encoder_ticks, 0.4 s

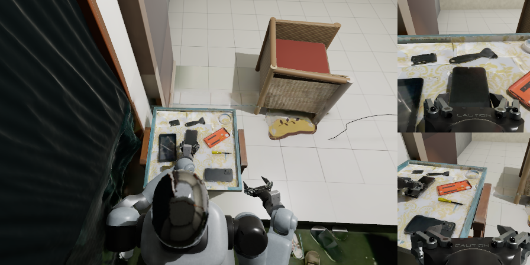R joints -108 81 73 136 13 -34 -47, 295 -315 169, 78 23 -58, 27 -96 -2, 101. L joints 40 -74 21 -89 -49 22 -50, 586 20 19, 82 -5 -57, -6 -100 0, 76. Camera -92 -42 1332, 49 1 -87, 2 -100 0
823,2975,2876,3598,2191,1658,1512,101,2499,1201,2290,1040,1486,2298,1481,76

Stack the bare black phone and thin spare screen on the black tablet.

823,2975,2876,3598,2191,1658,1512,101,2485,1214,2293,997,1452,2326,1445,34
